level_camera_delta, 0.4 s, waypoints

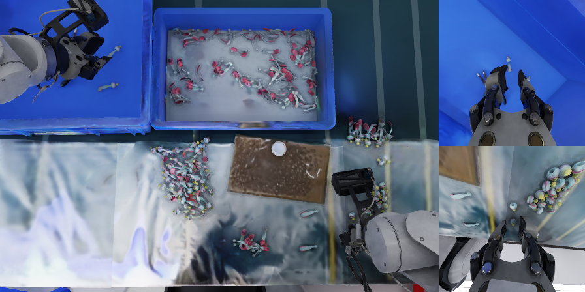R 267 885 -35, -1 100 0, 99 1 17, 26. L -233 837 314, 43 82 38, 65 0 -76, 20. Camera 898, 0 99 16, 100 0 0

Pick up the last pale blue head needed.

R500501500500500500474 L512427494500502502501
